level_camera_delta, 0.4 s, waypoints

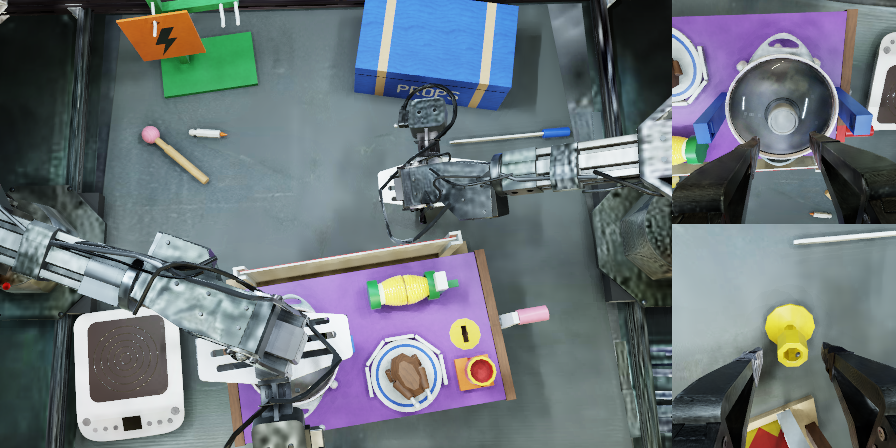R 152 896 248, 28 92 28, 96 -29 -1, 46. L -63 715 6, 2 99 -12, -99 0 -16, 39. Camera 949, -1 98 21, 100 1 0

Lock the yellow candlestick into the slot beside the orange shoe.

R501500502501501501501 L499500500499500500501
